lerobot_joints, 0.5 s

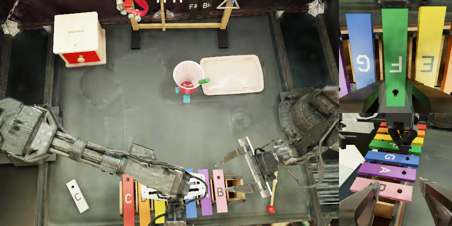R joints 42 -14 59 50 -35 -35, -182 -130 161, -24 91 -34, 97 26 1, 60. L joints -23 30 -25 -1 84 67, -191 4 132, -1 0 -100, -1 100 0, 28. Camera -201 6 854, 28 0 -96, -6 -100 -1
{"right_j1.pos": 42.1, "right_j2.pos": -13.5, "right_j3.pos": 59.2, "right_j4.pos": 49.8, "right_j5.pos": -35.1, "right_j6.pos": -34.7, "right_grip.pos": 99, "left_j1.pos": -22.6, "left_j2.pos": 29.9, "left_j3.pos": -24.9, "left_j4.pos": -1.0, "left_j5.pos": 84.0, "left_j6.pos": 66.8, "left_grip.pos": 46}

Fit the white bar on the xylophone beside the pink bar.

{"right_j1.pos": 42.1, "right_j2.pos": -13.5, "right_j3.pos": 59.2, "right_j4.pos": 49.8, "right_j5.pos": -35.1, "right_j6.pos": -34.7, "right_grip.pos": 100, "left_j1.pos": -22.6, "left_j2.pos": 29.9, "left_j3.pos": -24.9, "left_j4.pos": -1.0, "left_j5.pos": 84.0, "left_j6.pos": 66.8, "left_grip.pos": 63}
